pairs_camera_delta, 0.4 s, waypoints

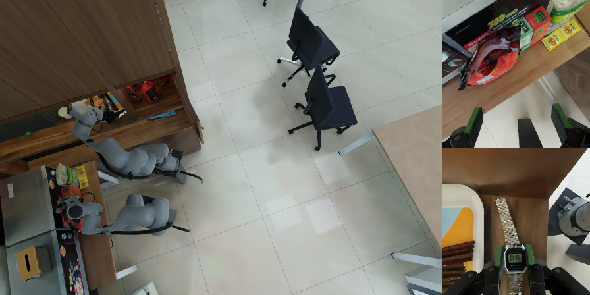R -753 -223 1799, 47 3 88, 45 85 -27, 32. L -965 414 1684, -46 17 87, 21 -93 29, 91. Camera 2121, 0 -30 -95

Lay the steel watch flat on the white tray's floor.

R: position x=-50 y=-38 z=-5 rotation rx=+0.1 ry=-7.1 rz=-22.8 grip=-32
